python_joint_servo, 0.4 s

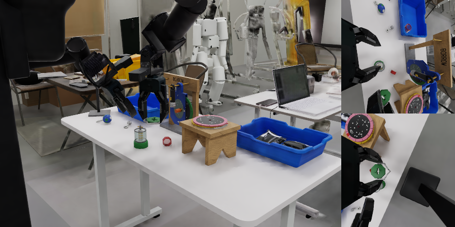R joints -81 -32 118 -96 43 -33 51, 319 -115 143, 0 -1 -100, -39 92 0, 66. L joints 7 18 -33 -117 50 53 54, 327 49 130, 52 -7 -85, -14 -99 -1, 75. Camera -436 -1059 540, 64 71 -30, 75 -67 -1
right.servo_j([-1.407, -0.557, 2.057, -1.681, 0.756, -0.575, 0.885])
right.gripper.move(0.066)
left.servo_j([0.127, 0.308, -0.581, -2.043, 0.880, 0.925, 0.946])
left.gripper.move(0.075)

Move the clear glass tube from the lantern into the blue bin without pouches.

right.servo_j([-1.406, -0.673, 2.044, -1.733, 0.820, -0.619, 0.861])
right.gripper.move(0.024)
left.servo_j([0.078, 0.275, -0.685, -1.933, 0.860, 0.843, 0.948])
left.gripper.move(0.074)
